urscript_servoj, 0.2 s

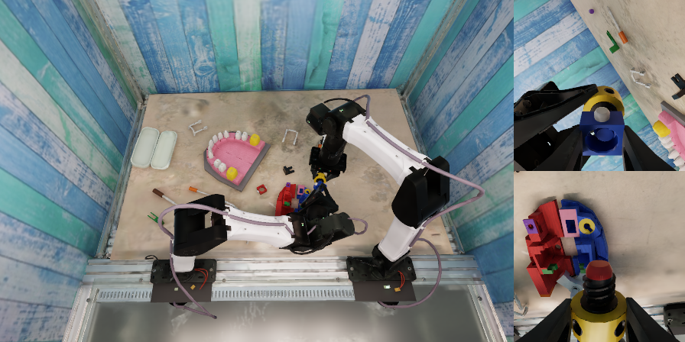R joints 32 100 91 -85 -9 45, 247 -125 154, -14 9 -99, -25 -97 -6, 36. L joints -84 107 69 -4 -63 81, 200 -115 161, 92 -24 -31, -13 55 -82, 28. Camera -176 59 924, 50 1 -86, -1 -100 -2
servoj([0.5503, 1.7539, 1.5950, -1.4765, -0.1498, 0.7902]) # right
rq_move(154) # right
servoj([-1.4671, 1.8720, 1.1997, -0.0631, -1.0937, 1.4188]) # left
rq_move(177) # left

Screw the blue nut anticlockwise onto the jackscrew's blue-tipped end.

servoj([0.5492, 1.7571, 1.5983, -1.4968, -0.1701, 0.7844]) # right
rq_move(255) # right
servoj([-1.4758, 1.8649, 1.1939, -0.0900, -1.1005, 1.3937]) # left
rq_move(208) # left
